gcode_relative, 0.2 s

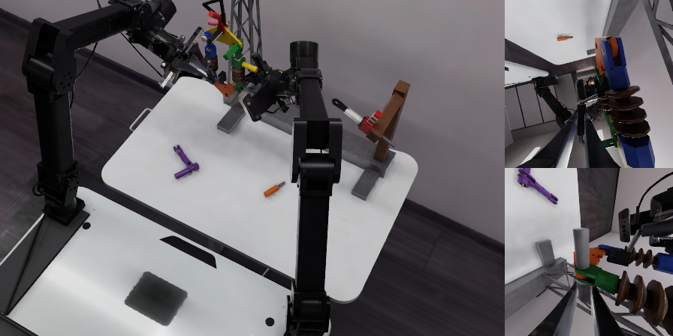R 445 74 209, 6 86 -50, 1 50 87, 18. L 370 132 272, 6 -91 -42, 97 -4 24, 11. Camera -399 -397 1233, 51 27 -82, 48 -88 0

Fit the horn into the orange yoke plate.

T1 G91 G1 X0.0 Y0.0 Z0.0 A0.0 B0.0 C0.0 S0.0
T2 G91 G1 X4.9 Y0.5 Z-2.5 A0.0 B0.2 C0.5 S0.0
